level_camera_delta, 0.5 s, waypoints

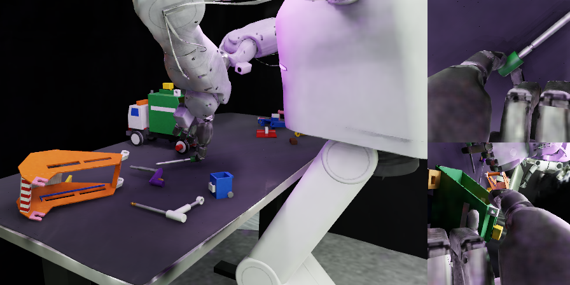R -12 152 1244, -1 45 -89, 75 -59 -31, 24, tips -38 -79 198, -35 -110 197, -18 -75 99, 1 -78 91, 19 -87 80. L -45 313 1000, -21 98 -7, -31 0 95, 14, tips -40 84 194, -39 106 194, -17 75 101, 3 76 93, 21 82 84. Camera 338, 0 26 97, 100 0 0

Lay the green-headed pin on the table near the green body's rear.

R502488433440525504499t500501500i500500500 L499428526511483437486
